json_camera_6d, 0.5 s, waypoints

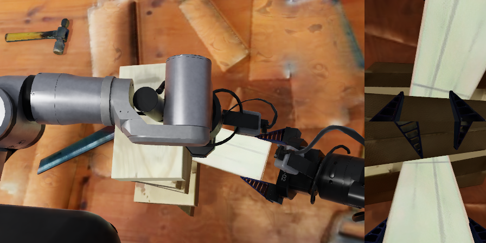R 147 77 789, -79 -15 59, 32 -92 20, 89. L 50 21 786, 20 17 97, -9 98 -15, 56. Camera 891, -22 -28 -94
{"right": {"position": [0.147, 0.077, 0.789], "rotation": [-0.516, -0.351, -0.781, 0.323, -0.925, 0.202], "gripper": 0.089}, "left": {"position": [0.050, 0.021, 0.786], "rotation": [0.975, 0.058, -0.213, -0.092, 0.984, -0.153], "gripper": 0.056}}

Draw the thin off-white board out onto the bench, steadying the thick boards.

{"right": {"position": [0.147, 0.077, 0.789], "rotation": [-0.517, -0.354, -0.779, 0.333, -0.922, 0.198], "gripper": 0.048}, "left": {"position": [0.051, 0.022, 0.787], "rotation": [0.975, 0.059, -0.213, -0.092, 0.984, -0.151], "gripper": 0.055}}
